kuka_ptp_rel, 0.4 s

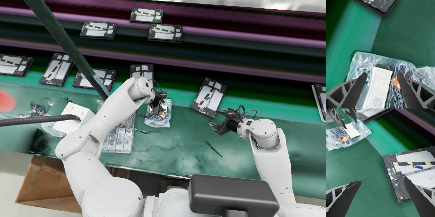R joints -100 -61 89 -119 -12 43 58, 393 -123 131, 47 54 -70, 79 -61 6, 71. L joints 51 -45 -38 -85 -6 34 -59, 455 133 71, 14 -44 -89, -97 -24 -4, 52. Camera 88 104 900, 39 3 -92, 10 -99 0

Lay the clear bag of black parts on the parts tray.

R: PTP_REL {A1 21.40, A2 -3.84, A3 -20.54, A4 17.62, A5 -6.86, A6 -5.82, A7 9.57}
R: GRIP(63.8)
L: PTP_REL {A1 -4.06, A2 7.53, A3 4.59, A4 3.74, A5 4.92, A6 -14.06, A7 -10.75}
L: GRIP(60.4)
